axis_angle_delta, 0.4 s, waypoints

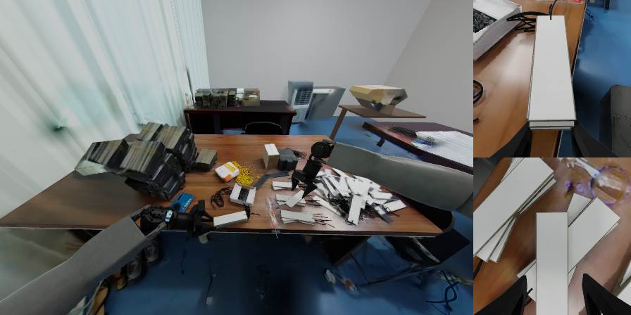R 553 -226 54, -28 33 -90, 83 56 -6, 49. L 431 153 15, 19 -82 -54, -98 -22 -1, 35. Base. Camera 154 60 534, 82 -1 -58, -1 -100 0

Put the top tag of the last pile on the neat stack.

right position: -0.2 -0.2 -2.2; rotation: 0.13 -0.68 -0.72 0.2; gripper: 5.0
left position: 0.0 0.0 0.0; rotation: -0.38 -0.37 -0.85 0.1; gripper: 2.7
base: 0.0 0.0 0.0
